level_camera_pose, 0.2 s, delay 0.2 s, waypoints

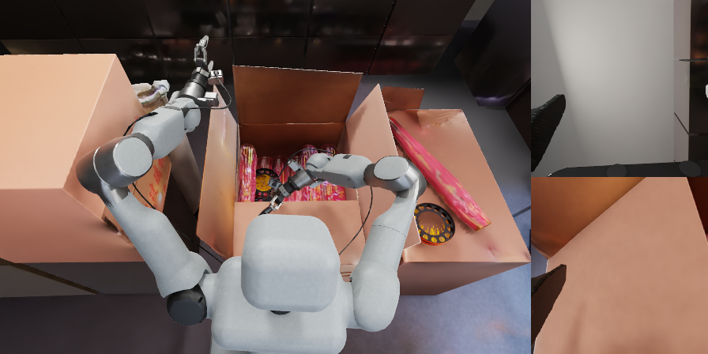R -12 1086 477, -74 52 -43, 3 66 75, 100. L -190 663 912, 15 -9 99, 2 100 8, 100. Camera 1861, 1 86 51, 100 -1 0
R497771369426552457503566575100 L452666478515491599502600508100

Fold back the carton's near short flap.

R494734358435555447487560579089
